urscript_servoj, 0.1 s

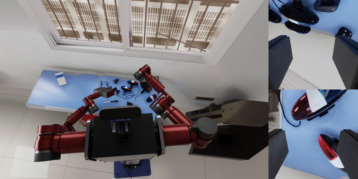R joints 165 -120 60 23 18 -110 41, 459 -218 99, -12 -18 -98, 4 98 -18, 54. L joints -98 -86 145 -108 1 54 139, 483 109 113, 57 -61 -55, 46 79 -41, 45. Camera -156 -44 1267, 47 -2 -88, -7 -100 -1
servoj([2.8787, -2.0895, 1.0559, 0.3954, 0.3098, -1.9117, 0.7110]) # right
rq_move(77) # right
servoj([-1.7191, -1.4946, 2.5239, -1.8876, 0.0149, 0.9356, 2.4200]) # left
rq_move(107) # left

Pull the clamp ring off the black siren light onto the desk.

servoj([2.7946, -2.1132, 0.9343, 0.5313, 0.2442, -1.8925, 0.3833]) # right
servoj([-1.6925, -1.4641, 2.5190, -1.8875, -0.1584, 0.7292, 2.4858]) # left
rq_move(106) # left
